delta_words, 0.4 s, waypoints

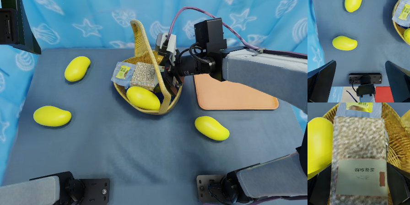R 19 464 288, -87 47 15, 17 0 98, 86. L -270 245 218, 1 88 47, 100 -2 2, 87. Camera 558, 1 92 39, 100 -1 0

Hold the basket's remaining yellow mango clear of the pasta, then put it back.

R right 0 tipaway 0 close 39 L right 0
